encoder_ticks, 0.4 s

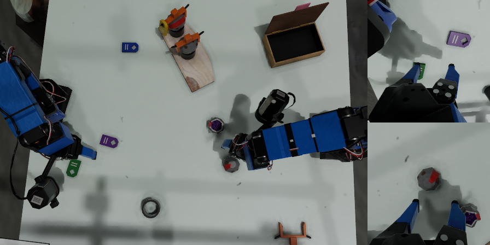R joints -13 15 20 55 -33, -57 -117 49, -1 0 -100, 32 95 0, 46. L joints 47 -43 64 60 60, -104 235 46, -13 -9 -99, 5 -100 8, 46. Camera -118 1 722, 16 2 -99, 12 -99 0
1896,2221,2273,2674,1669,46,2588,1561,2771,2734,2732,46

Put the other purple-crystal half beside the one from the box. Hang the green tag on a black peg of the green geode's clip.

1832,2290,2195,2687,1659,46,2644,1701,2718,2695,2731,34
